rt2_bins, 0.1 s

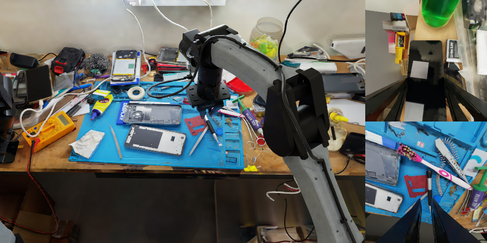R 420 -67 61, 4 1 -100, 27 -96 0, 21. L 325 508 22, -4 54 -84, 99 11 3, 71. Camera -123 -5 703, 62 0 -78, 0 -100 -1

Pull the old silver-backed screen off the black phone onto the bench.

0 128 128 128 129 128 127 201 128 128 128 128 128 128 105
